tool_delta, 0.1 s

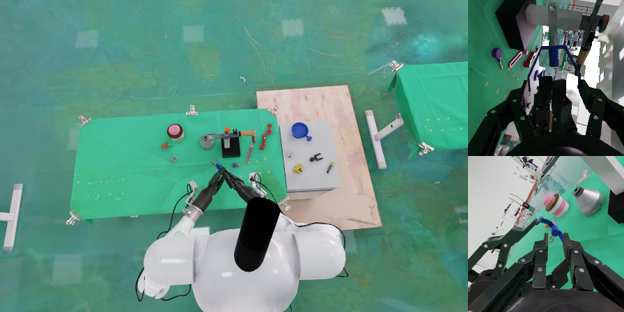R -49 1262 312, -70 17 69, 51 80 31, 21. L -48 1259 312, 53 22 82, -3 -96 28, 71. Camera 1415, 0 95 30, 100 0 0

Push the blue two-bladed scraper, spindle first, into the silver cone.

R500500512500500501499 L500500500500500500459
